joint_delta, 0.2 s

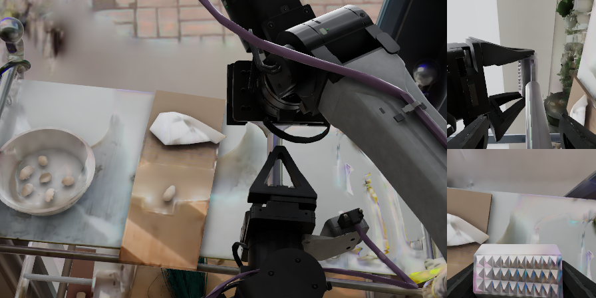R joints 28 120 122 -66 16 27, 460 -118 126, 50 -4 -87, -5 -100 2, 60. L joints -64 122 77 45 -58 90, 360 -113 130, 99 -11 0, 0 0 -100, 53. Camera -6 2 714, 56 -8 -82, -5 -100 6

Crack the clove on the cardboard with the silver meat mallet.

R500494501501497501480 L499501496499503503515
